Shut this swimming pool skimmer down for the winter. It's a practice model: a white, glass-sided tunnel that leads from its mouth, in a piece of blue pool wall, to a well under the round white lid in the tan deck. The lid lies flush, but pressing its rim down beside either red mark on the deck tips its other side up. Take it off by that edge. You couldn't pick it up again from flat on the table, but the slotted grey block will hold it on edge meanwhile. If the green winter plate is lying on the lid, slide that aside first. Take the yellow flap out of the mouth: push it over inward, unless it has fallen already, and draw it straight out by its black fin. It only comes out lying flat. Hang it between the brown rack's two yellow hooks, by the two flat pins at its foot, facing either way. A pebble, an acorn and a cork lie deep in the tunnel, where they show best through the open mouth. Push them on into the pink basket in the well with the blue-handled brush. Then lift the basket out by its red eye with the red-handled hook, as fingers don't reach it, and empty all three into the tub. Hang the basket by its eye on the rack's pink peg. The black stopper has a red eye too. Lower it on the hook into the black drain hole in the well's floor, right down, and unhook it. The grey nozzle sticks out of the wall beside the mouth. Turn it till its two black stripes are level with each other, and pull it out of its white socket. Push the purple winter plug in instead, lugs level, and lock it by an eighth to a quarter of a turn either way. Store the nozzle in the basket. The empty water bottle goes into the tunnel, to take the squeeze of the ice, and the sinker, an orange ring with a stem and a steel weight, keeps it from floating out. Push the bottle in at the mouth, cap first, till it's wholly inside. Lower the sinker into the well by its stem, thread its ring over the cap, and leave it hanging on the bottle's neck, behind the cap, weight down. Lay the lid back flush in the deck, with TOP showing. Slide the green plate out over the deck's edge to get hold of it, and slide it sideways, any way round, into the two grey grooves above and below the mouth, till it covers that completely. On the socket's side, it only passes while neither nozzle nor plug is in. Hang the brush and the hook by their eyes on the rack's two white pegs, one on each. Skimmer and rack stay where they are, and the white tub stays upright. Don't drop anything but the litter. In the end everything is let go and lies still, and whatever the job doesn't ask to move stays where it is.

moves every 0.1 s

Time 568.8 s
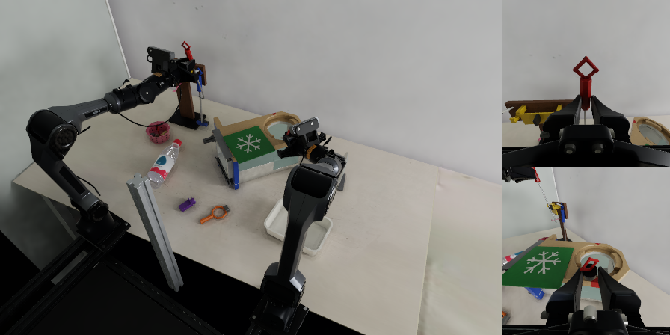C548 R528696461455532584588499548025 L452653503549509586587493451017

R464496513500497500490 L528484480498514502490
R472496511 L522488484498511502490
R472498510500498500490 L524489482498510502490
R469499511500497500490 L526489480498509502490
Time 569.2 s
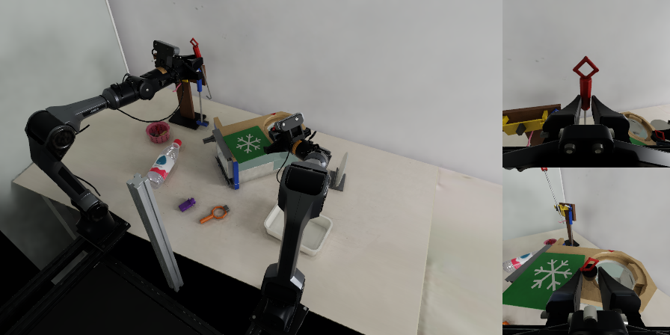C548 R516695465451531582586499552025 L460648497560511580580494441017

R464500512500497500490 L530486477497510503490
R472501510 L523490483498507502490
R472504509499498500490 L523491482498506503490
R469504508499497500490 L526493480497505503490
